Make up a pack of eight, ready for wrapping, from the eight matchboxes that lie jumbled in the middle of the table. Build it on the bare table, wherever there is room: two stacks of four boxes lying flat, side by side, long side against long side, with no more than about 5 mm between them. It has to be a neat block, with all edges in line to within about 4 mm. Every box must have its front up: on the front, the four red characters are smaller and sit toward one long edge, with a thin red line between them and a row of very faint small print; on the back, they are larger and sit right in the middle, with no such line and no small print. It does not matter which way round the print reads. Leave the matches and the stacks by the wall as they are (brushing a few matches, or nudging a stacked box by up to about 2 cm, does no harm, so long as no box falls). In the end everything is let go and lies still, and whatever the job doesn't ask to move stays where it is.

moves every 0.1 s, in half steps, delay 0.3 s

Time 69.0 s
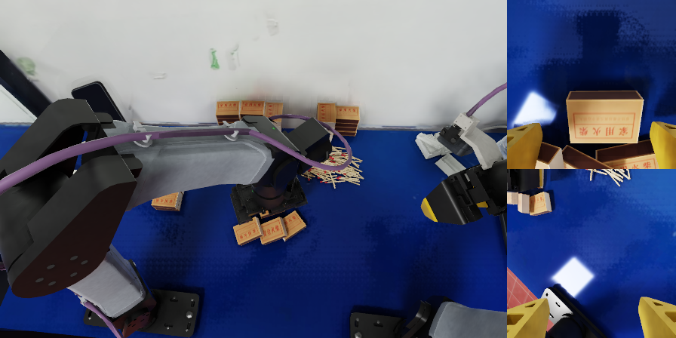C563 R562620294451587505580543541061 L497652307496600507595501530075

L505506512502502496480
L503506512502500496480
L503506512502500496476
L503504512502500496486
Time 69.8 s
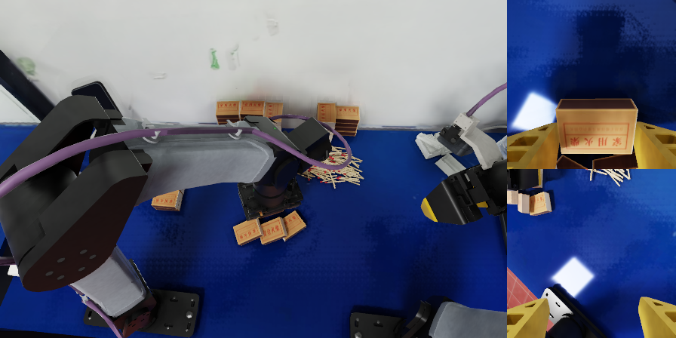C563 R562620294451587505580543541061 L497653308497600507595501530049

R488506501501488494500 L478446502498514500504
R474510502503474488500 L456434502496524502500
R435518507512442477500 L413432505496536502500
R409526510519418467500 L389434507496546500500
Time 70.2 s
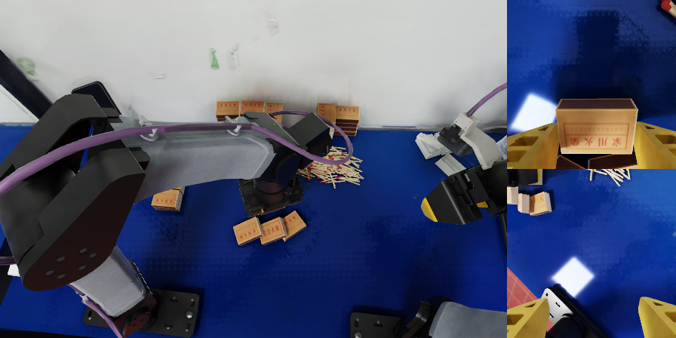C563 R562620294451587505580543541061 L498651309498600508596500529049

R376532514531396463500 L361446504494550499500
R362536522541388461500 L342464493490554503500
R349538527551392466500 L344474493490552503500
R340536535559398473500 L354478494492550499500
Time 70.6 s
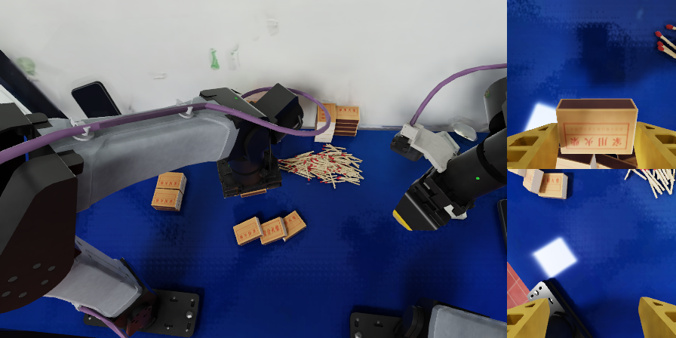C563 R549623294460591493564533569061 L486642316500599511599498517049

R346538539560418483500 L378492498496542498500
R348540541557434491500 L398506501498536496500
R374552537543454494500 L438524495496528496500
R395558533533468495500 L468530497499522492500
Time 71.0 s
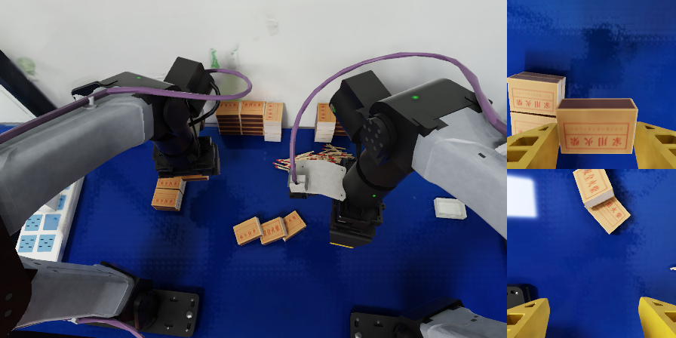C563 R522627292478597494508508599061 L459637321498599512600502503049

R433552530520484496500 L496528496499516492500
R460546527510494495500 L508522497499512490500
R478530526508500497500 L512516495499508490500
R484520521506502497500 L515512493499504490500
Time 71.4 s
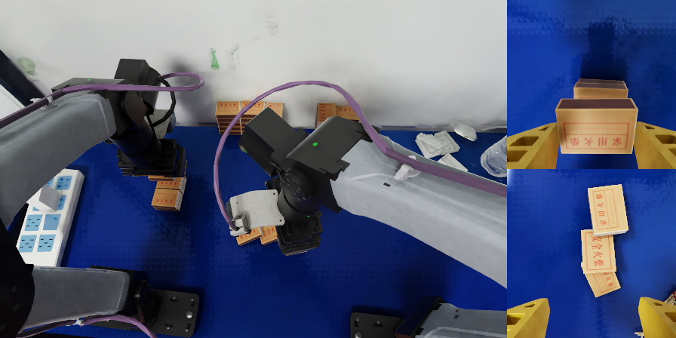C563 R504635292483598504478492597061 L445640322496599509600504495049

R487512517506502499500 L515510491499502490500
R487510515506502501500 L515510489497502490500
R487510515 L515510489497502490500
R487510515 L511508491499502492500
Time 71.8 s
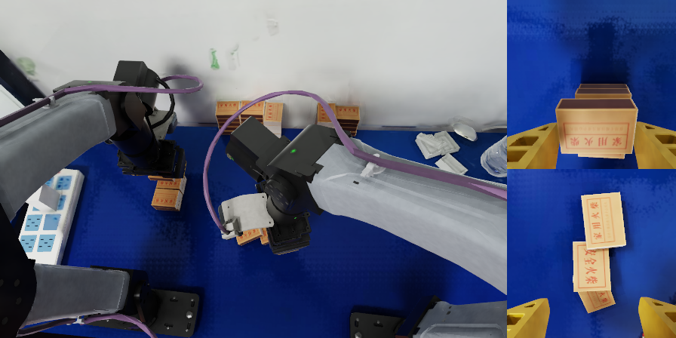C563 R502638294485599505476491597061 L445641323497599510600504491049

R489510511 L508504495
R493506509 L504500498
R496500506
hold
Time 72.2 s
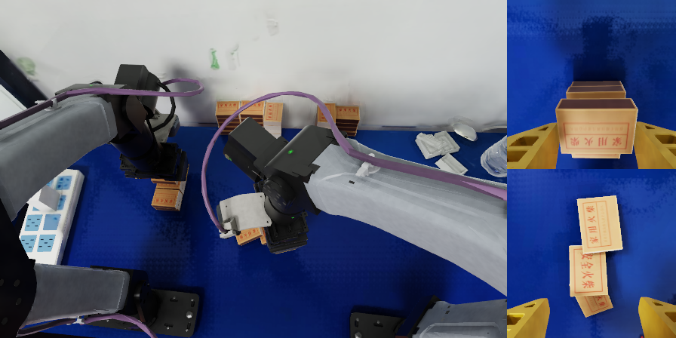C563 R500639295485599506476490597061 L446642321500600508600501490049

hold
hold
hold
L498502500
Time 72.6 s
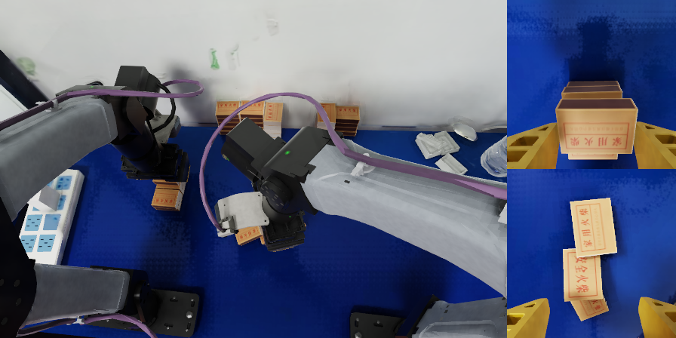C563 R500640295484598507477489597061 L447643321501600508600499490049

L496508502
L496512500498500502500
L494514499
L496512500
L496512498
L498508500
L498506500
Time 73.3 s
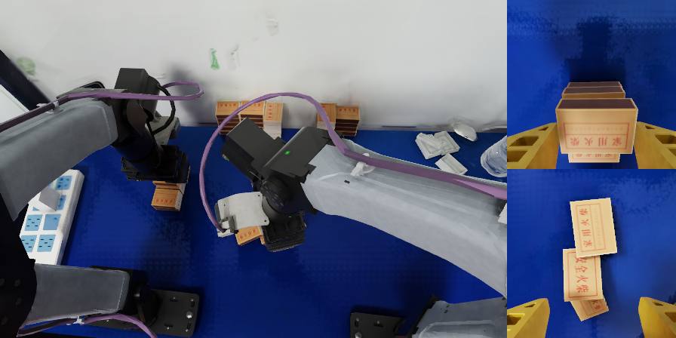C563 R500640295484598507477489597061 L446644321501600509600499490049

L498506500
L498506500
L498506500
L498506500
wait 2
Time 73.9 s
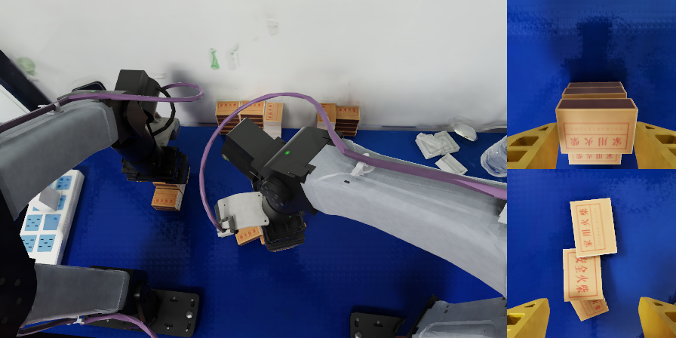C563 R500640295484598507477489597061 L446644321501600508600499490049

hold
hold
R498506500498498498500 L498498500500500500514
R498512498 L500498500500500500508
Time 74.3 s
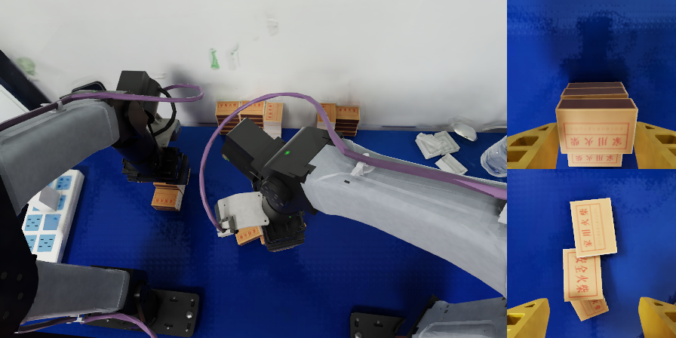C563 R500640295484598507477489597061 L446645321501600507600499490049

R496524496495498494500 L500498498498500500523
R497530494495498492500 L500498496498500500517
R497538494493498489500 L499484492496498500510
R496536496493498491500 L499470490
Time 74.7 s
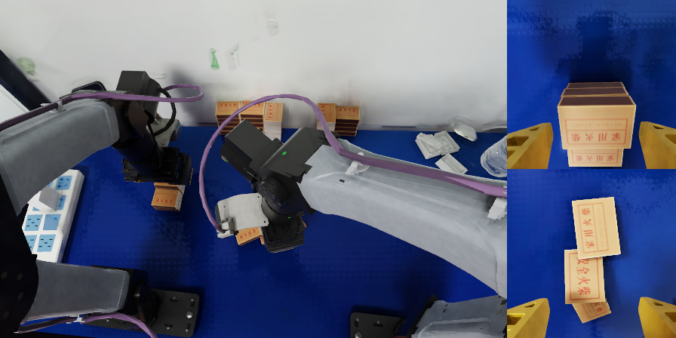C563 R500641295486599506476491597061 L446645321501600507600499490062

R496530500495500494500 L499452492
R496526504 L500434496
R494518503498500498500 L500436500502500500517
R496514504 L500442498504500500517
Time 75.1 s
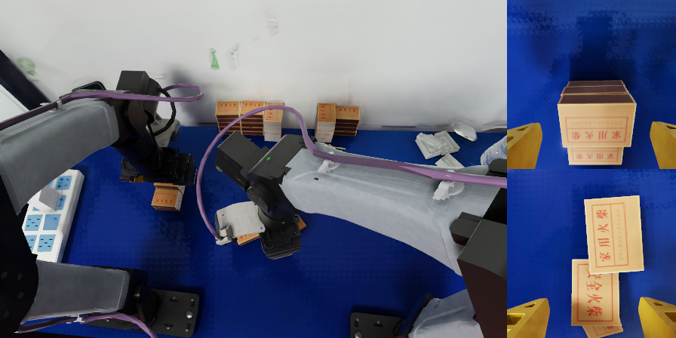C563 R500648293492600501474497597061 L446644320501600506600499490075

R498510502 L499460490502500500510
R498504502 L499470490
R498502502500500500480 L501474492
R500502500500500500480 L501474494
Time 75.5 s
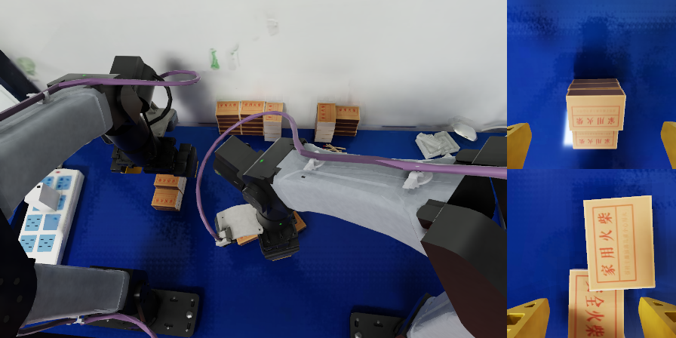C563 R499651293494600499474499597061 L446638322501600507600499490092

R500502500500500500476 L500474496
R500500500500500500486 L500474496
R502498498500500498492 L500478498
R504494496498500498493 L500486498
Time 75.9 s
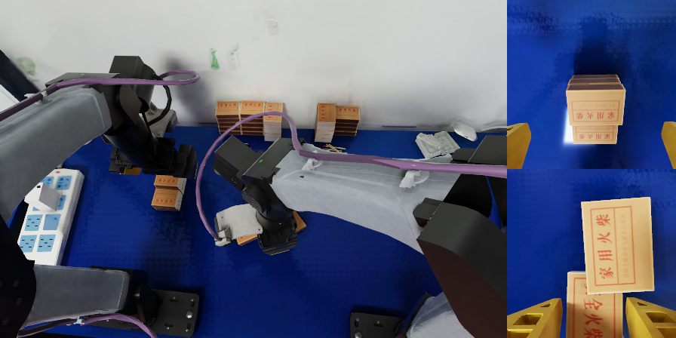C563 R499651293494600499474499597042 L446638321501600506600499490092

R508478499498500498493 L500496496
R512462501496502498490
R516446501490516499490
R522434502486530501490
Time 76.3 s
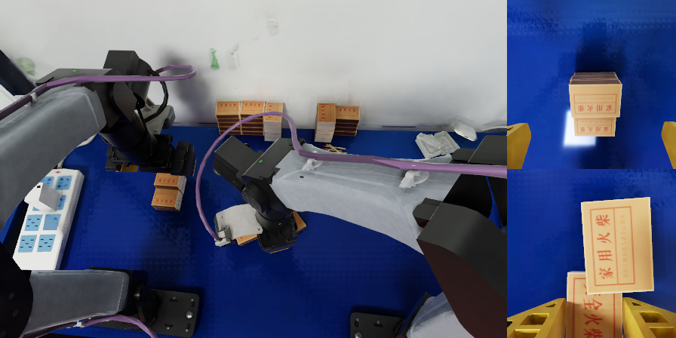C563 R499651294494600499474499596036 L446635321501600508600499490092

R526438500476558502490
R527442494465578505490
R527448488453602508490
R527452484443618507490
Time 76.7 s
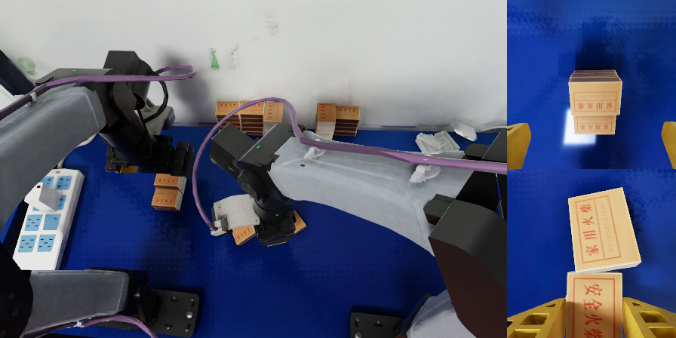C563 R499647295495600499478500597035 L446635320501600507600499490092

R526454482433632504490 L506500503502496496500
R522454482427640504490 L510498503503492494500
R520458480418644501490 L530490501508478483500
R518460479412644501490 L550482496513466471500
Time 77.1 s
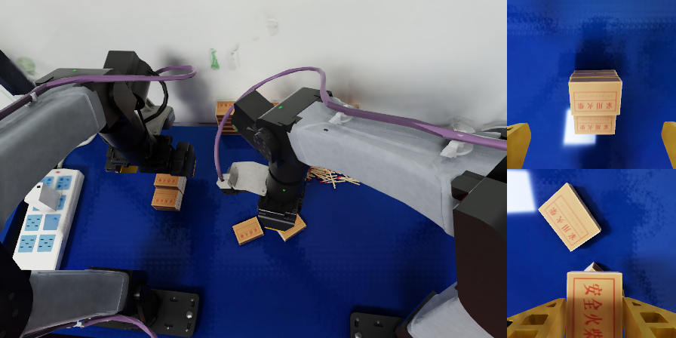C563 R503639299487598487529517594035 L446635320501600507600499490092

R516456481406644498490 L581472491516452451500
R511452485404642500490 L604470483516446435500
R511448489398640499490 L624466476509440418500
R511448491394638501490 L638458480504438408500
